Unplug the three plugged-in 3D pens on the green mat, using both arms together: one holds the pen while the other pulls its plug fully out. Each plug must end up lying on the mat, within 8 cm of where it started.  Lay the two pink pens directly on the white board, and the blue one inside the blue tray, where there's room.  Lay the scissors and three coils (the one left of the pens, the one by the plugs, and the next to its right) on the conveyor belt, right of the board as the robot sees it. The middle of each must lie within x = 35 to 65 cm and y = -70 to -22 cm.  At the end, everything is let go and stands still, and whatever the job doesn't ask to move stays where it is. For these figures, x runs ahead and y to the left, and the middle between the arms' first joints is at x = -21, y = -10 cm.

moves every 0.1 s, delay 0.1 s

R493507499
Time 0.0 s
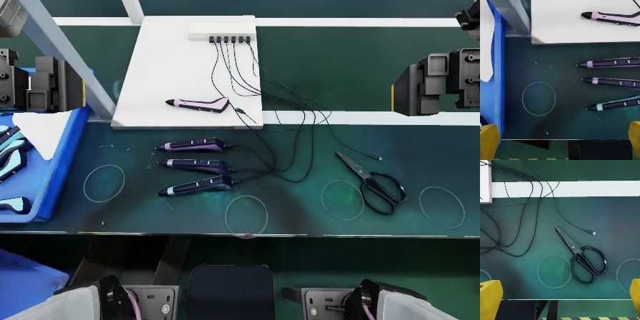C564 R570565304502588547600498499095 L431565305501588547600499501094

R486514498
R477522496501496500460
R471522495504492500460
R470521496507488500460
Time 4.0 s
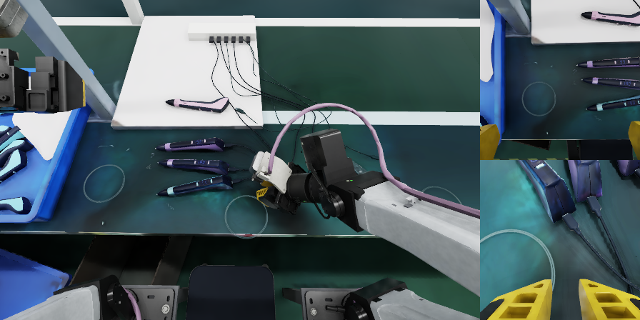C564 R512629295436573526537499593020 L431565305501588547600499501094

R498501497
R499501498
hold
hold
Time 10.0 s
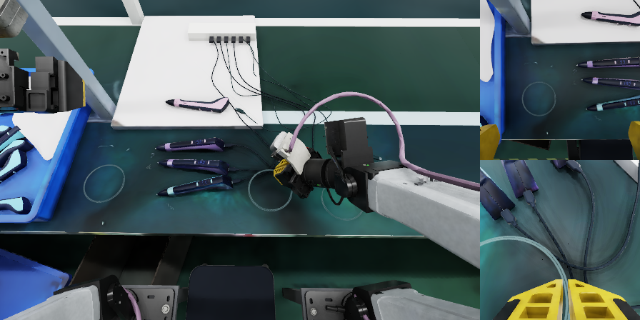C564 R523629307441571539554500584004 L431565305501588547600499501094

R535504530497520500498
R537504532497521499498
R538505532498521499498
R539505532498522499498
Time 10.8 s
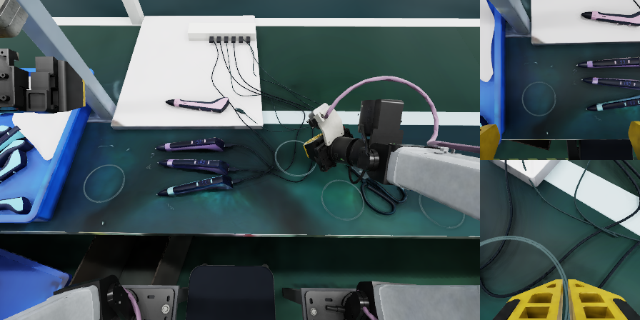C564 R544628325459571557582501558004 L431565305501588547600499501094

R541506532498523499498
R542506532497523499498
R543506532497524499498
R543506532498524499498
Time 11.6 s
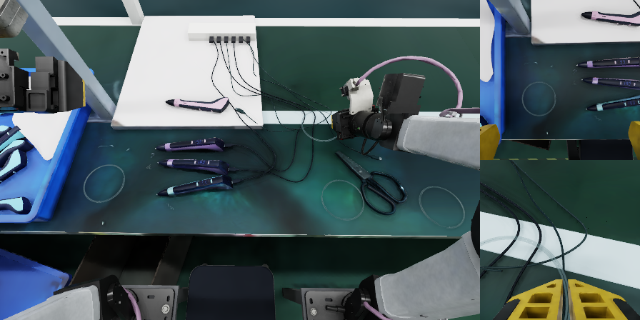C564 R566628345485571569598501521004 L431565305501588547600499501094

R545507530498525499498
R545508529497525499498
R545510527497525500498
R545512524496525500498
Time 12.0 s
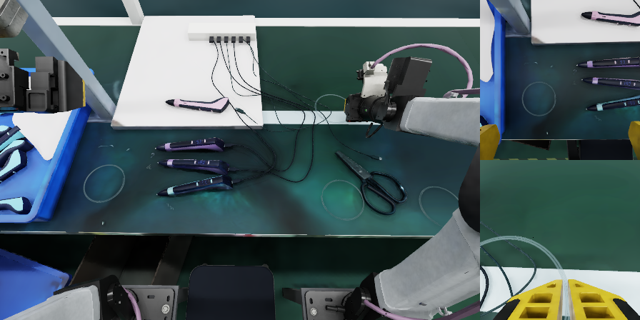C564 R578626356499570571600501501004 L431565305501588547600499501094

R546514522495525500498
R546515522495526500498
R546515522495526500498
R545516520495526500498
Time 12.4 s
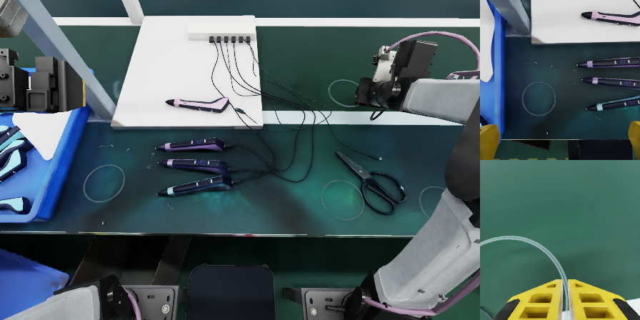C564 R589626367513570571598501480004 L431565305501588547600499501094

R545518519494526501498
R543521516494524500498
R540524513494521500498
R533526506493518500498
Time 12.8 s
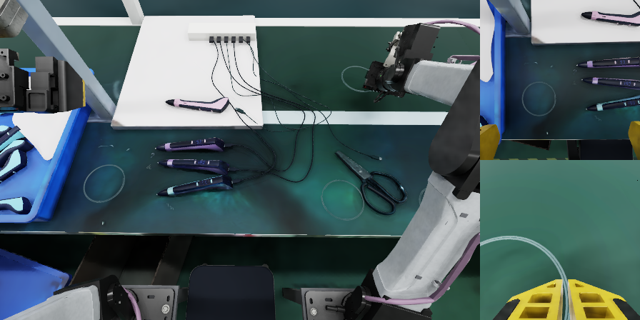C564 R601626377527569567592502462004 L431565305501588547600499501094

R527529502493513500498
R522529500494510500498
R519529499495507500498
R517527499495506499498
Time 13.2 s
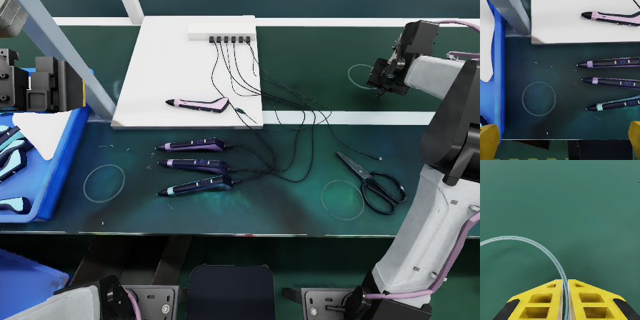C564 R607629380532571563589502454004 L431565305501588547600499501094

R514523498496505499498
R511522497496505499498
R510522497496505499498
R510524497497505499498
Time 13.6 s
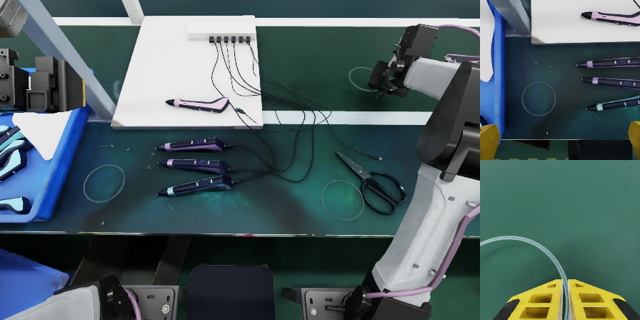C564 R608632381532572562588502453004 L431565305501588547600499501094

R510526497497505499498
R510524497497505498498
R510521497497505498498
R510518497498505498498
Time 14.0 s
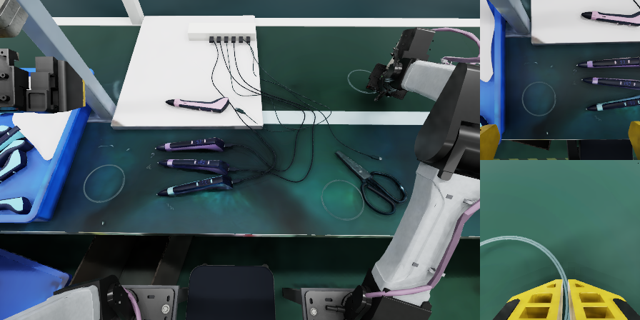C564 R608635381532572561588501453004 L431565305501588547600499501094

R510516497498504498498
R510515497498504498498
R509516496498504498498
R508515496498504499498
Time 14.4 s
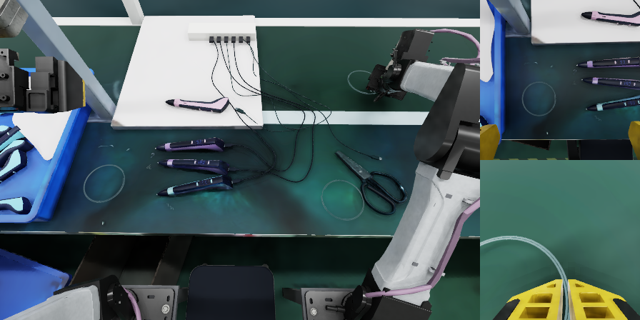C564 R609636381533572561588501452004 L431565305501588547600499501094

R506509497498503499498
R503504499
hold
hold
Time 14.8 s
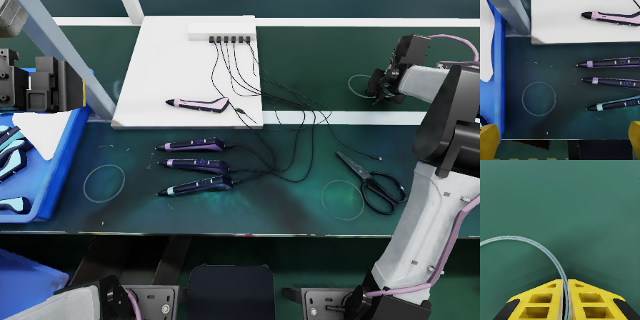C564 R611639380535573559586499450004 L431565305501588547600499501094

hold
hold
hold
hold
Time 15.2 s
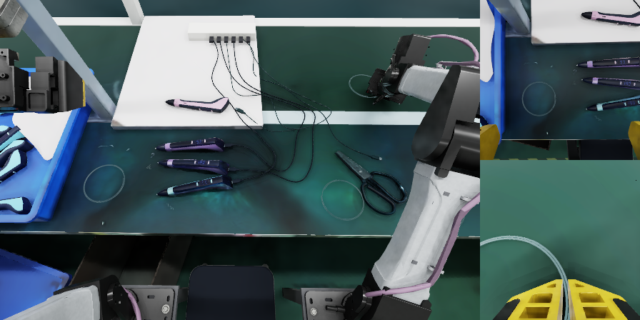C564 R611639380536573559586499449004 L431565305501588547600499501094

R498501499
R498501499500500501515 L504506500500500500460
R499501499500500501515 L508512499500500500460
R497491498500499500511 L512520498500500500462
R496480497 L515521498502499500482
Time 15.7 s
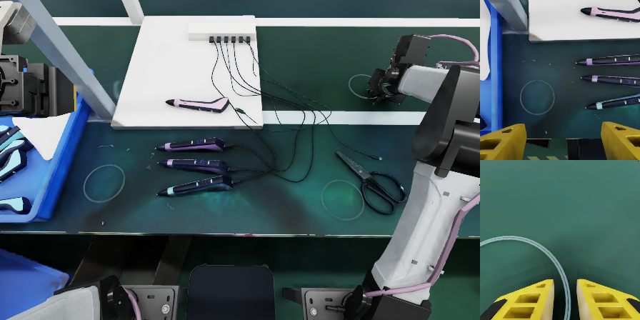C564 R611639380536573559586499449017 L433568304501589545600498500050

R486472491500494500500 L516521500504501500491
R477463487501489500500 L516520502505502500500
R467461480501482500500 L514519504506508500500
R462459480503477500500 L513518505506512500500
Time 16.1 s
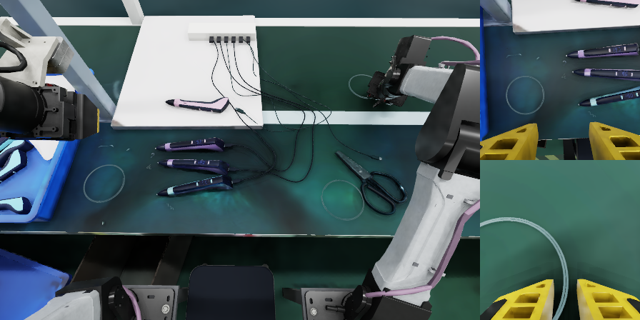C564 R609638376533576556587498452017 L439577302504590544600498496037

R456465481504473500500 L514517505507516500500
R453472483505471500500 L517516505507520500500
R451477484505470499500 L520516504507523499500
R450477484506469499500 L521516504507524499500
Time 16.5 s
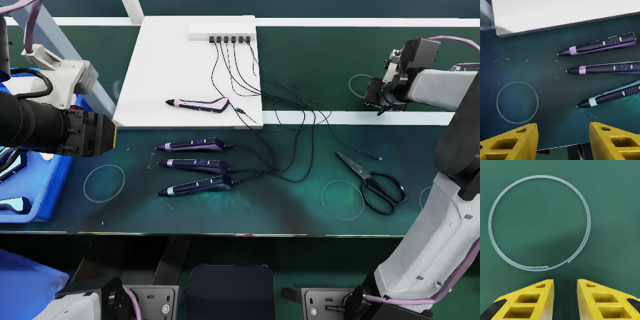C564 R599634366519578560595499470017 L442585301509589545599498483037

R449476484507469499500 L521516503507524498500
R450474484508469500500 L522516503507524498500
R450474484508469500500 L522516503507524497500
R450476483507469500500 L522516503508525497500
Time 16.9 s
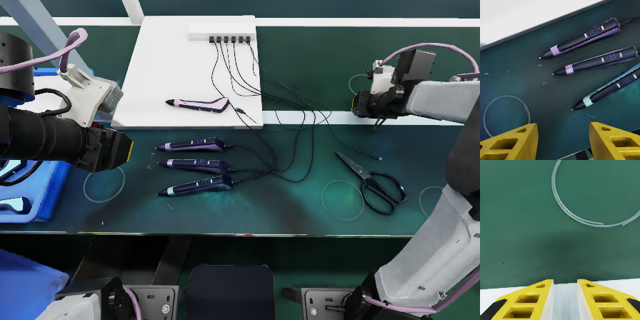C564 R586634359502579561600501495017 L447592301519588544593498464037

R449478481507469500500 L522516502507525497500
R448480478506469500500 L523516501507525497500
R448482475505469500500 L523516501507525496500
R448483474505469500500 L523518501507525496500
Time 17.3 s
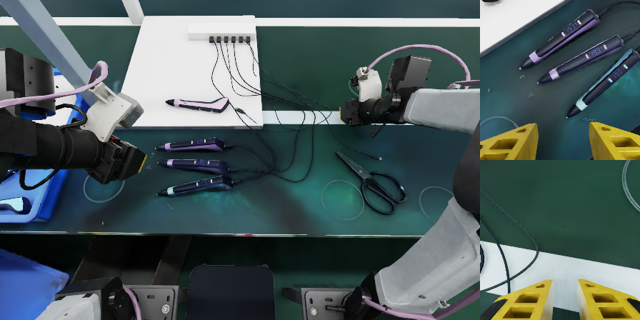C564 R574632353486578561598502521017 L451599301530586541583498445037

R449484472504469501500 L523520501506525496500
R449486470503469501500 L523520501505524496500
R449487469503469502500 L523519500505524495500
R448488467503469502500 L522519500505524495500
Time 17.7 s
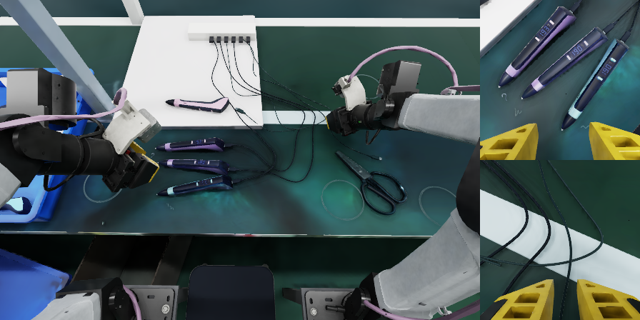C564 R562631346471578556589501545017 L456606300540584536570498428037

R448488465502469502500 L522520499505525495500
R449488465502469502500 L522520498505525494500
R450488464502469502500 L522521497504525494500
R450489463502469503500 L522520496504524494500
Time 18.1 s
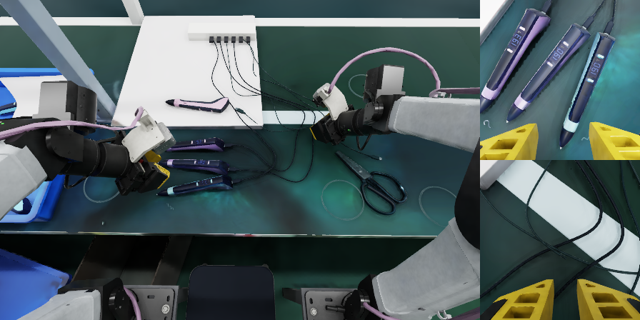C564 R549631338457578546574501567017 L461614300548583528553498415037

R450489461501470503500 L521521496504524493500
R451489461501470503500 L521521495504524493500
R452489460501470503500 L519521495503523493500
R453489460501470504500 L519520495503522493500
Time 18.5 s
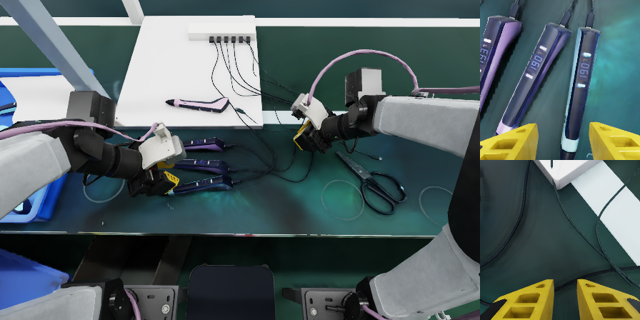C564 R536631330447579532553501585017 L465621300556581518534497406037

R454489460501471504500 L517517494502517494500
R454488460501471504500 L516514494502512494500
R455487461501471504500 L512507494501508495500
R455487462501472504500 L509503495500505495500
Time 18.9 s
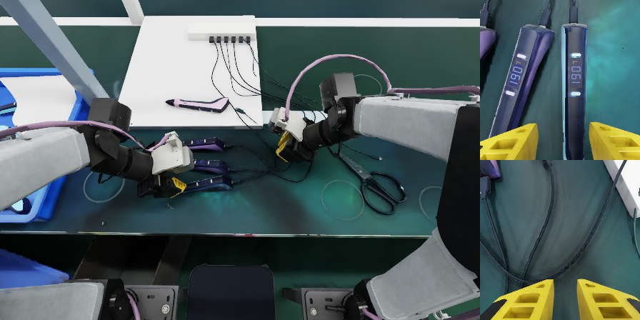C564 R523632321441579516529502596017 L468627300559580511519499402037

R457486464501472504500 L507500495500503495500
R460487466500474504500 L507500495499503495500
R470489472499480505500 L507500493498502495500
R475492474498484505500 L507499493497502495500
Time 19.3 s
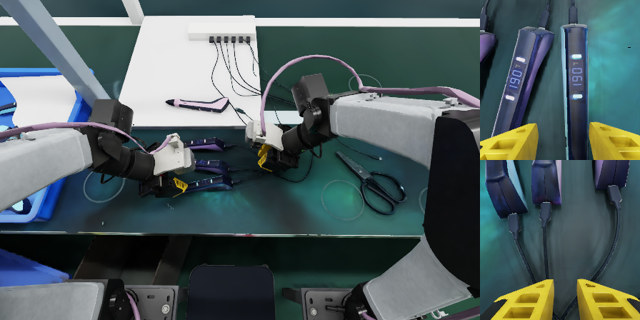C564 R511630313439580503504499600017 L469628300560579511517501402037

R479495475497487504500 L506500493497502496500
R478495476497488504500 L504500495498501497500
R480494478497489504500 L502500497
R485493482497492504500 L501500497
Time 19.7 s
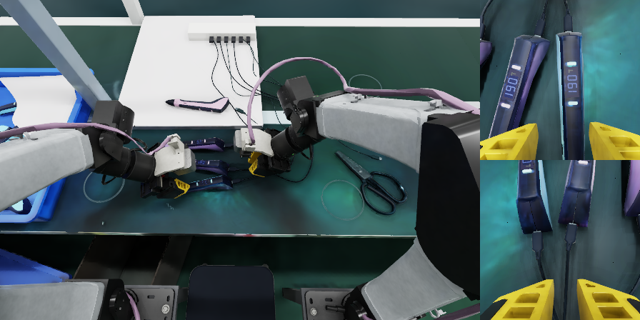C564 R506630309440580496493499600017 L470628299563577510516500401037

R487493484497494504500
R488494484497495504500
R487494484497496504500
R486494484497496504500
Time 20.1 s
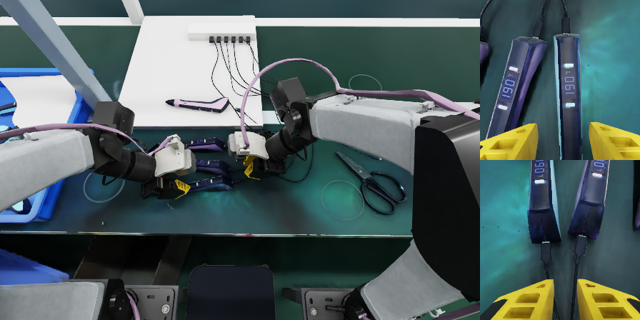C564 R503630307440580494489499599017 L470628299563577509516499401037

R487494484497497504500
R489494485497498504500
R492494486497498504500
R494494487497499504500
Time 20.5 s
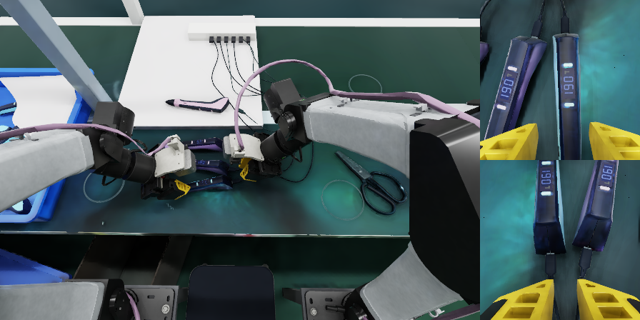C564 R501630306440580493487499599017 L470628299563577509516499401037

R495495487497498504500
R495495486497498504500
R495494486497498504500
R496494488497498503500
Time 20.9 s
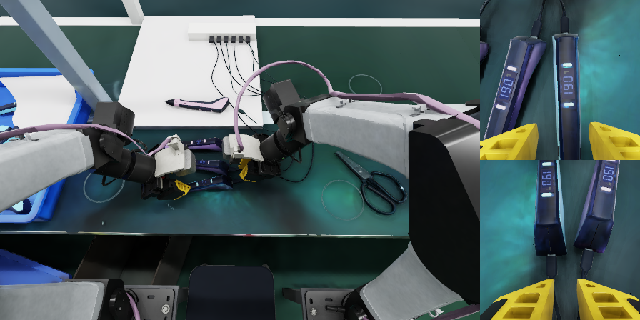C564 R501630305439579492487500599017 L470628299563577509516499401037

R496492493499499503500
R498492496
R499495497
R500499498
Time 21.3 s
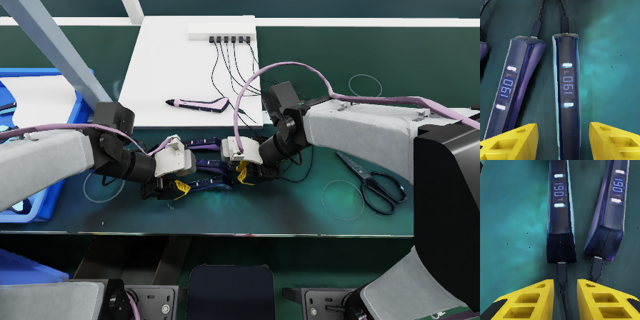C564 R499628303437577491486500599017 L470628299563577509516499401037

R501501499
R501502499
R501502500
hold
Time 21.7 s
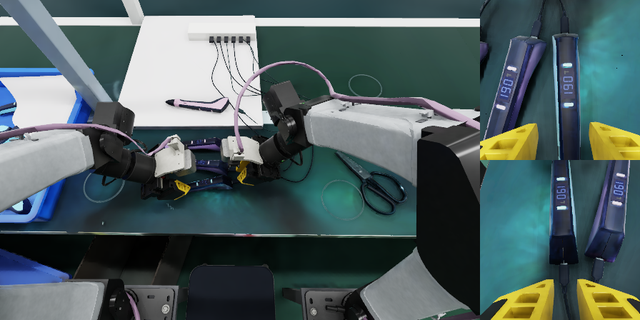C564 R499628303437577490486501599017 L470628299563577509516499401037

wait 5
R497503500 L500503498
R494505499 L501506496
R493510499500499499500 L501511496
R494515500 L500513500
R497519502500499499500 L499514504
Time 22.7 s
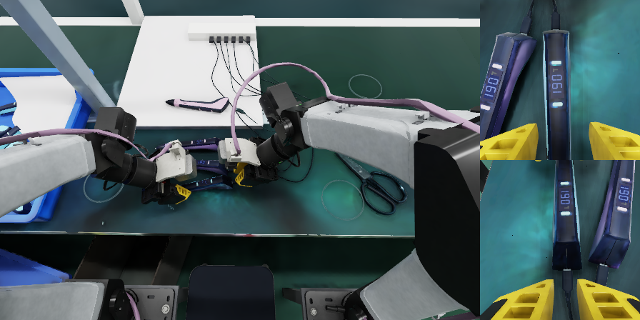C564 R498628302437577489485501599017 L471630296563577507515497401037

R499520502 L499514506
R499516503 L499513505
R499514503 L499512505
R499513504 L499511505
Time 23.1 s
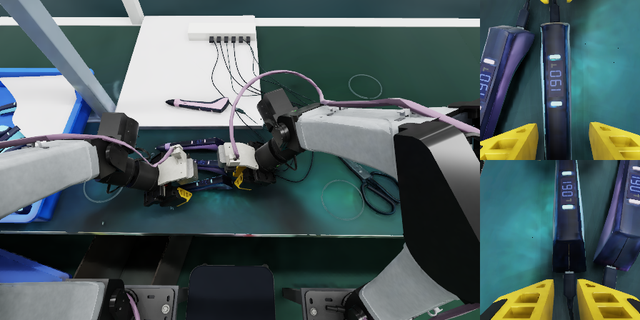C564 R497632302437577488484502599017 L471633296563577509515499401037

R500514503 L499511504
R500514502 L499512503
R500514502 L499513503
R500512503 L499510503
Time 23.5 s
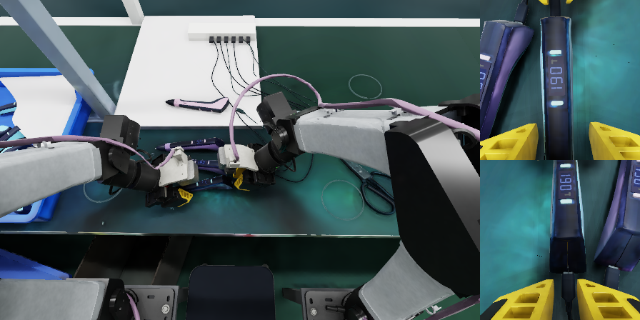C564 R497635302437577488484502599017 L471635296563577509515499401037

R500510503 L499508504
R500508502 L499505504
R500507502 L499505503
R500506502 L499505502
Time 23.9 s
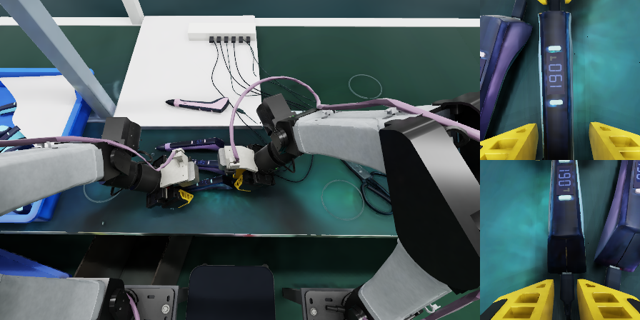C564 R497636302437577489484502599017 L471636296563577509515499401037

R500506502 L499505502
R500505501 L499504502
R500503501 L499502502
R500502501
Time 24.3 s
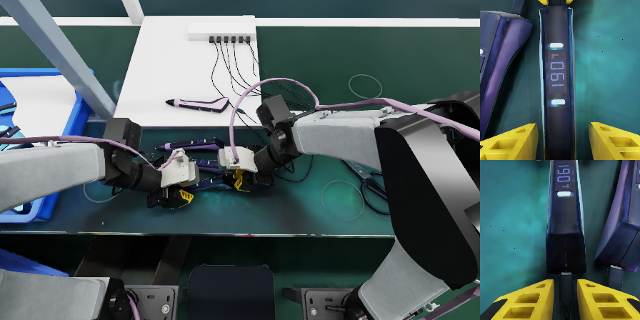C564 R497637302437577488484502599017 L471637297563577509515498401037

R501502501
R501502500
hold
hold
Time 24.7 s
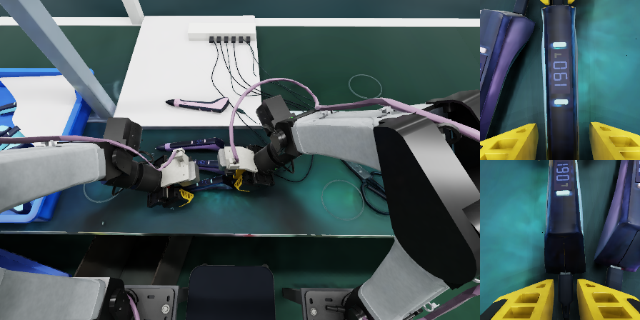C564 R497637302437577489484502599017 L471637297563577509516499401037

hold
hold
hold
R500501499500499500483 L500500501500500501462
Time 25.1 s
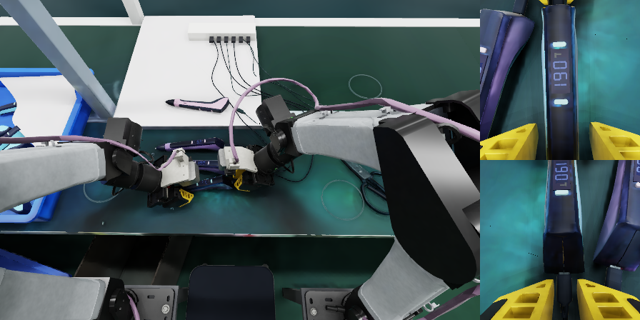C564 R497637302438577489484501599017 L471637297563577509516499401037

R500501499500499500483 L500500501500500501463
R500500499499499500491 L500499501500500500478
R500500499499500500492 L500499501500500500478
R500500499499500500492 L500499501500500500478
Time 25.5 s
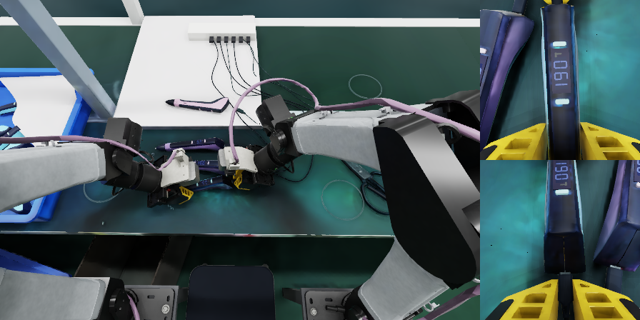C564 R497637302438577489484501599010 L471637297563577509516499401023

R504499498499501498492 L498498498500500502490
R508498496499502497492 L495497495500499504490
R512497495500503495492 L493496492499498505490
R516495493500503494492 L490495489499498506490
R519494493500504492492 L489495487498497507490
R522494495500505491492 L488495488499497507490
R524495498500506489492 L486497490499496508490
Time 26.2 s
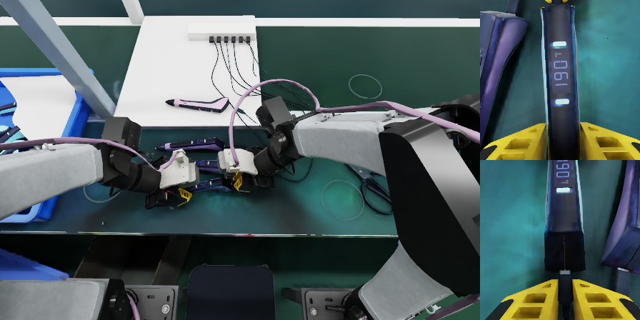C564 R497636301437577489483500599010 L470635295561579508516499401023

R528497500500507487492 L484499491498496509490
R525500499499505492492 L486498493498497504490
R517499500500502499492 L491495494500499498490
R510496501501500504492 L495493494501501495490
